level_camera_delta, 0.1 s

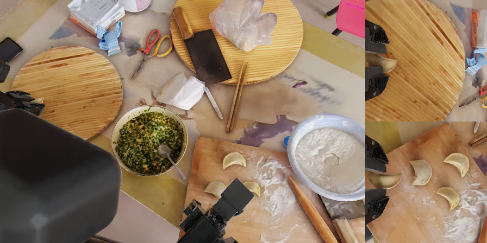R 58 907 161, 12 93 35, 72 16 -68, 27. L -426 934 487, 34 81 48, 81 1 -58, 20. Camera 995, 0 91 42, 100 0 0

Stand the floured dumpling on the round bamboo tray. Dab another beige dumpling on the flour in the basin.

R486514495501502501498 L495512504500500500498
